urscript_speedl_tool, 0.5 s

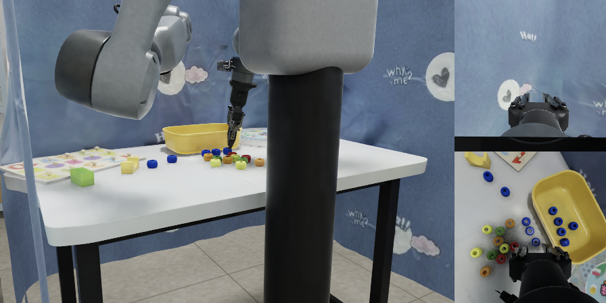R 8 235 1153, -18 98 10, -7 -12 99, 41. L -375 -35 973, -90 8 43, 43 0 90, 39. Camera 268, 0 22 98, 100 0 0

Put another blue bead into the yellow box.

speedl(in_tool([0.003, 0.002, 0.028, -0.01, 0.01, 0.00]), a=5) # right
rq_move(171) # right
speedl(in_tool([0.000, 0.000, 0.000, 0.00, 0.00, 0.00]), a=5) # left
rq_move(142) # left
